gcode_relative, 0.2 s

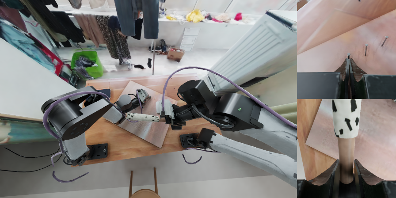R 111 -111 150, -3 64 -77, 99 -8 -10, 22. L 292 -53 32, 47 -87 -13, -88 -47 -4, 1. Camera 60 5 565, 38 -8 -92, -10 -99 5

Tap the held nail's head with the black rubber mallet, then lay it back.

T1 G91 G1 X3.5 Y8.9 Z-12.5 A-5.1 B-2.3 C5.4 S0.0
T2 G91 G1 X0.0 Y0.0 Z0.0 A0.0 B0.0 C0.0 S0.0
